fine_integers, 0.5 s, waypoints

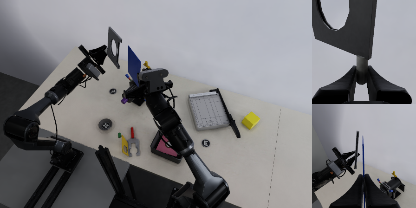R 206 -36 553, 67 72 -17, 70 -69 -17, 1. L 366 203 461, 84 -44 31, 16 -35 -92, 15. Camera -275 -278 1154, 54 21 -82, 36 -93 0
20613,-3582,55266,-19195,-6451,-14927,148,36565,20251,46104,-9377,12117,-19249,1502

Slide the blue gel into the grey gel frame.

19463,-1840,56809,-19062,-5687,-13514,0,36562,20250,46099,-9367,12124,-19233,0
